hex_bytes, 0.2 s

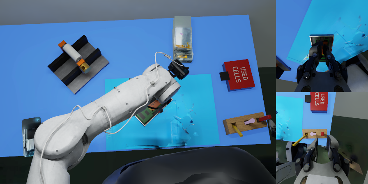R 455 856 120, -11 81 58, 98 0 18, 28. L 88 958 234, 11 99 10, 68 0 -73, 0. Camera 1005, 0 97 25, 100 0 0

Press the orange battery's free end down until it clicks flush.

800800800800800800C357FC806803800800800FFF
